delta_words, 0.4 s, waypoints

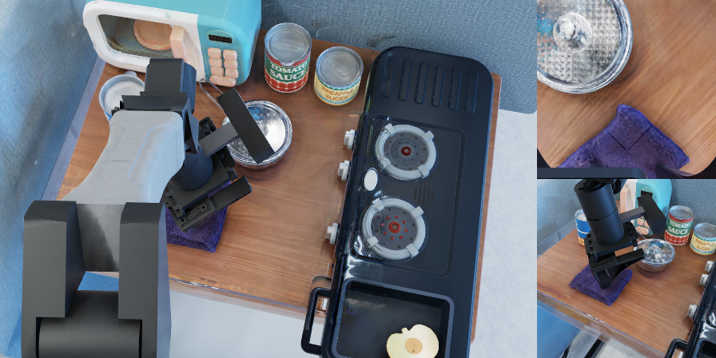R -112 837 318, 22 97 12, 49 0 -87, 61. Camera 859, 0 92 39, 100 0 0

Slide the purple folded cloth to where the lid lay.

R right 57 near 13 ccw 3 open 1
